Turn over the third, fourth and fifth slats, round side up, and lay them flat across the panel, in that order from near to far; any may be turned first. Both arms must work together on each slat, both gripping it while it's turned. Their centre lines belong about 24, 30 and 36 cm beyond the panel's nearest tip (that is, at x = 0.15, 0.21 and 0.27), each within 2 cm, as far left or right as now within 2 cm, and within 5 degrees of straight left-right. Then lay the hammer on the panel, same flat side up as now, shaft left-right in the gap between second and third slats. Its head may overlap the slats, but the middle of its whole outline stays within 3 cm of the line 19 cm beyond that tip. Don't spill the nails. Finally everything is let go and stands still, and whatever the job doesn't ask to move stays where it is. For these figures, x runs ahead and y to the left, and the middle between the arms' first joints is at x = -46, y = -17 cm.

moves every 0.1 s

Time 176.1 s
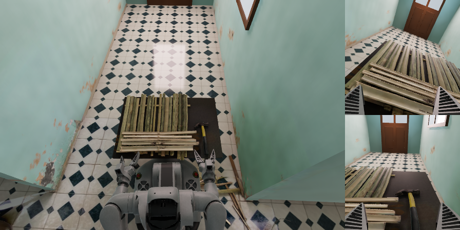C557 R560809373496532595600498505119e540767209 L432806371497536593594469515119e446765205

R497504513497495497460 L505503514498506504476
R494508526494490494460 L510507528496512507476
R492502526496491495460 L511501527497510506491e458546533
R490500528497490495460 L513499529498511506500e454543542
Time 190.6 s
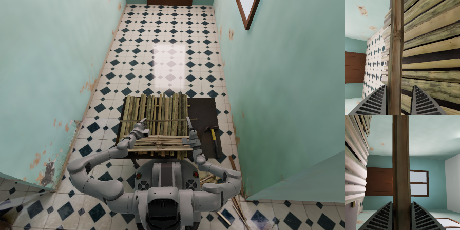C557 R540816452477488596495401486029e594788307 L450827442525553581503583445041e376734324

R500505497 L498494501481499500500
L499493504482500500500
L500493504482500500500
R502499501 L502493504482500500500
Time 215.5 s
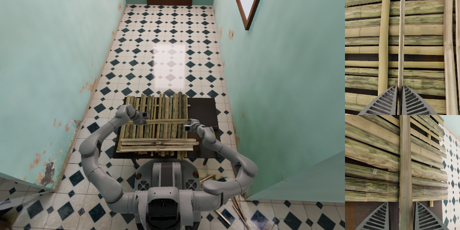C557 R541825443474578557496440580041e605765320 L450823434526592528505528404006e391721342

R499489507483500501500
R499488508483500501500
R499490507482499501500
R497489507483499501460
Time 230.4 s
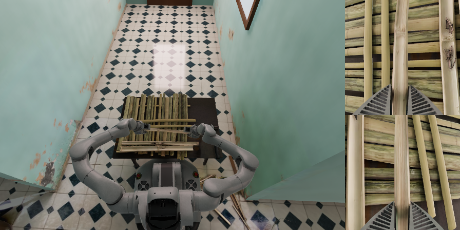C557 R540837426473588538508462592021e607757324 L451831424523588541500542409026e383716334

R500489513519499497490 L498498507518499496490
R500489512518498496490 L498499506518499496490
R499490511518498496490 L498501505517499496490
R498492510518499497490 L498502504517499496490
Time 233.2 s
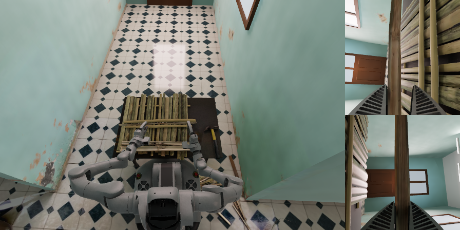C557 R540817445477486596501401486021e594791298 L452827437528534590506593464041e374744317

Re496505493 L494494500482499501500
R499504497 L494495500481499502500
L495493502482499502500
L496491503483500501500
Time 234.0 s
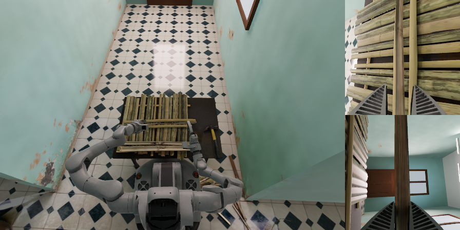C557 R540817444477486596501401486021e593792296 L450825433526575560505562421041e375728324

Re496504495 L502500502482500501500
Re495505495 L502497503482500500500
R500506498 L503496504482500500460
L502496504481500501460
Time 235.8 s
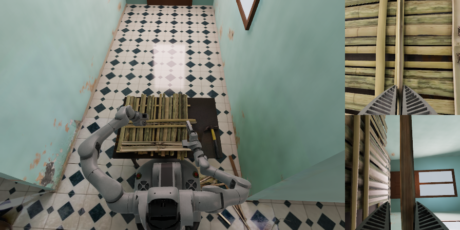C557 R539821444475510596501401510041e602785294 L450823432526592529505528404007e389722340

R505493501482500499500
R505493501482500499500
R505493501483500499500
R505492502483500499500
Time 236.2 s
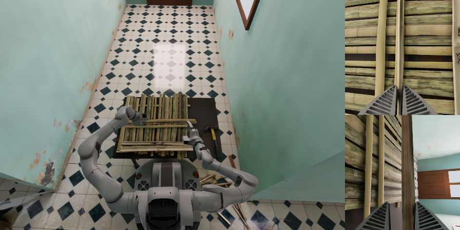C557 R539823442474540588500409541041e609775299 L450823432526592529505528404007e389722340

R505492503482500500500
R505491504482500500500e501490520
R505490504483500499500e496493523
R502496501482500500500
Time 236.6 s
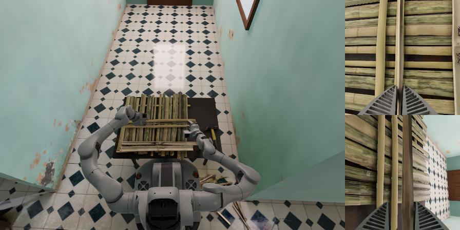C557 R540823441473561575498422563041e609770306 L450823432526592529505528404007e389722340

R503493505482500500500
R503489508482500500500
R500490507483500500500
R499489507483500500500
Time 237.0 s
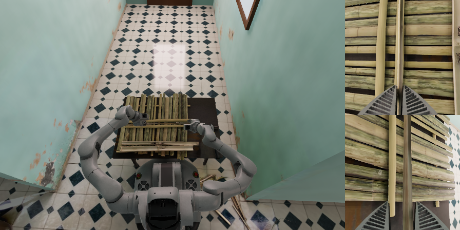C557 R541825440474582551496446584041e603766322 L450823432526592529505528404007e389722340

R499490506482500501500
R498489507483500501500
R498490507483499501460
R497491506482499501460
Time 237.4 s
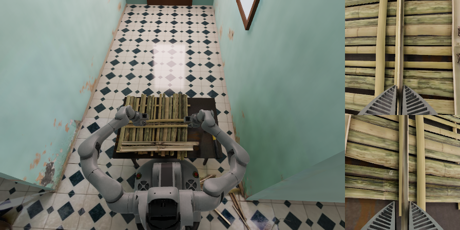C557 R541825439474593526496472596015e594761336 L450823432526592528505528404007e389722340

R497490506490500501480
R496491506498500500491e496487510
R497496502500500500492e502492502
R498494502501500501492
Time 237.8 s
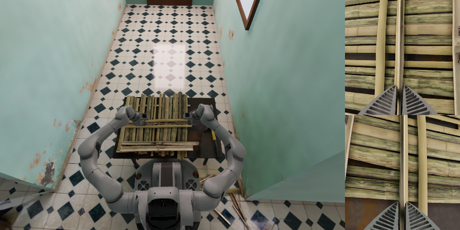C557 R541824441475594521495477597009e590757342 L450824432525592529505528404007e389722340

R498496501
R498497501
hold
hold
R498504498506500501492 L501503498506501500493
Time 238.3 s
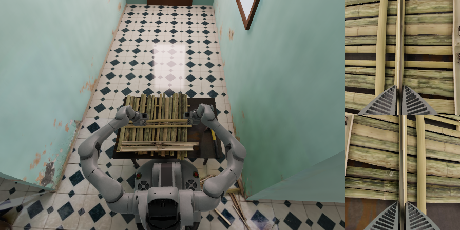C557 R541823441474594522496476597008e591757342 L450824432525592529505528404007e389722340

R498507496512500501492 L501507496513501500493
R499519489514500500492 L501517488514501500493
R499527486514499500492e528514459 L501524485514501500493
R500533483514499500492e526514456 L502530483514501500493
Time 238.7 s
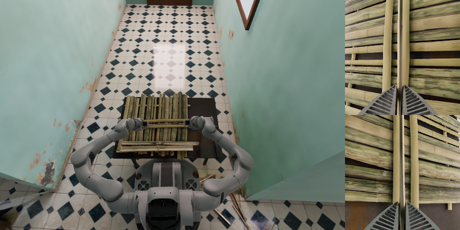C557 R540828441473586544496453588008e601763328 L449830432524583551505551414007e380729330

R501534482514500500492 L503532482514501500493
R500525485507500500492 L502522485507501500493
R500523487506499500492 L502520486506501500493
R500518493511500501492 L502517493511501500493
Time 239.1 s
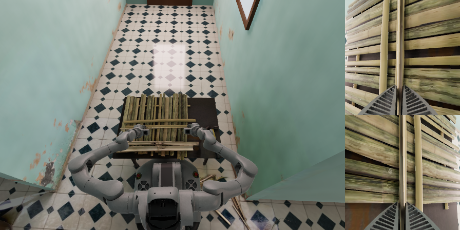C557 R541836438473577557497440580008e607767316 L450838430524574563504564424007e376735324

R499521489508500500492 L502520489508501500493
R499518490508499500492 L502518490507500500493
R499515494509499500492 L502514493508500500493
R499516491507499500492 L502515491507501500493
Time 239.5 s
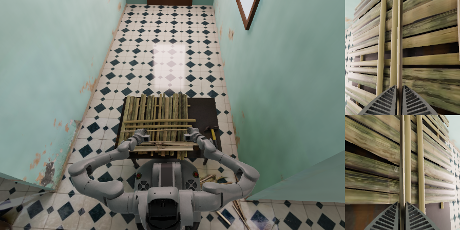C557 R541841437472569567497430571008e609770308 L450844429523565572504574432007e375741321

R499511493505500500492 L501511494505501500493e498514492
R499510495504500500492 L502509495504501500493
R500509496504500500492 L502510494504501500493
R500509496505500500492e498509488 L502509495505501500493
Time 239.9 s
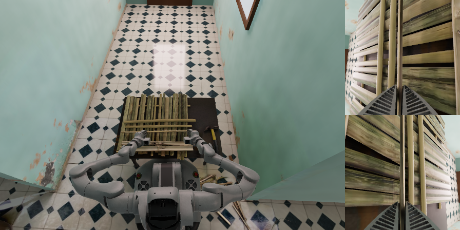C557 R540843436472564572497425566008e609771304 L450846428523559577504579438007e375745319

R500507497505500500492e498509488 L503508496505501500493
R499510496 L502508496
R500508498 L502507497
R500503499500500500514 L503503499500501499514
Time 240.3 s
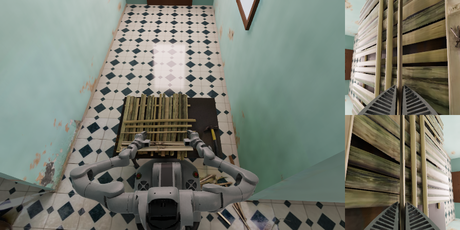C557 R540845435472561574497423563009e609774301 L449849428523557579503581441008e375747318

R500501499500500499511 L503502499500501499512
R500501500500500499509 L503501499500501500510
R502502500
R503501500
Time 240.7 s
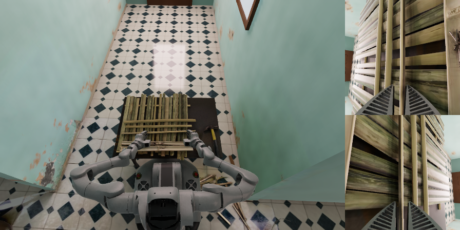C557 R540846435472562573497423563017e609774301 L451849427524557579503581441018e375747318

R502500500
hold
hold
hold
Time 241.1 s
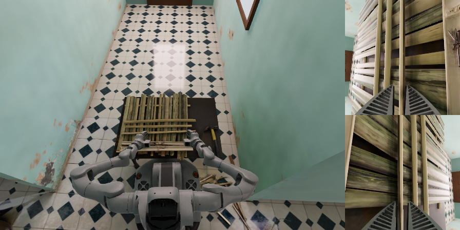C557 R540846435472562574497423563017e609774301 L450849427524557579503581441018e375748318

hold
hold
R500499497 L499499497
R500499494 L499498494
R500498488 L499497488
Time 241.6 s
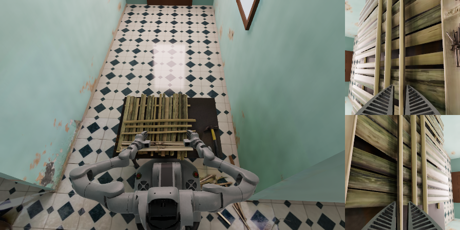C557 R540845433472562574496423563017e610773301 L451848426524557579503581441018e374747317

R501498483 L499497483
R506495490499495497500 L493485490497499500500
R511494498498491493500 L487473498495498501500
R513489504499490492500 L484463506496498502500
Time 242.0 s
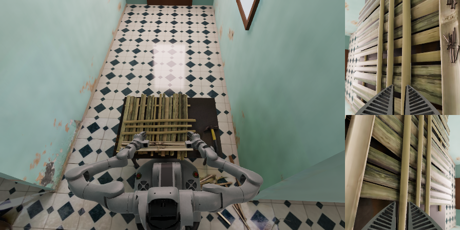C557 R542843430470564571489424564017e613768299 L449844422523560576503578438018e372742315

R516488505499489491500 L481466506495498502500
R519489505498487490500 L477467508495498501500
R517490505498490492500e504491500 L481473507496498501500
R519489506499489491500e502494502 L482475506495499501500
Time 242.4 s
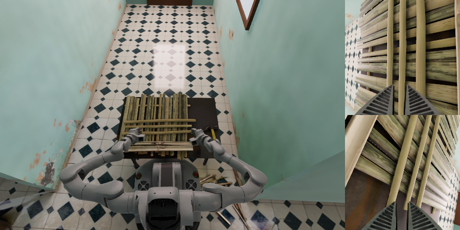C557 R548837434468569565470427562017e616762300 L440832424520566572503573432018e370733312

R521500498496486488500 L479475506494499502500
R525496501496484487537 L476476509494498502500e498489495
R524487508498484488537 L479480508493498502500
R524488508498484488520 L483494502491498502500
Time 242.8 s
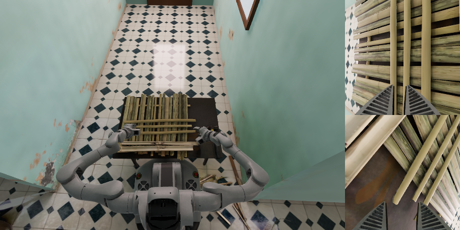C557 R556837434468578554445438557051e616759303 L431824425516575565503565424018e369728310

R521490508498484488500 L487490505493498501500
R518492507498484488500 L491490506494498501500
R516494505498484488500e487508527 L493493504493499502500
R514495505497484488500e484509529 L496495504493499502500
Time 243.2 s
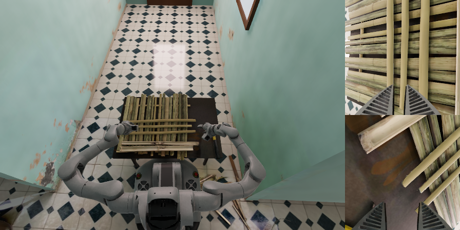C557 R564833438472585545423452543054e612759312 L426821425512582556504556417018e370726314

R511501502496484489500 L499496503493498502500
R504498503498490494500 L501497502496499501500
R504496504499490493500 L502497503
R508500501498487490500
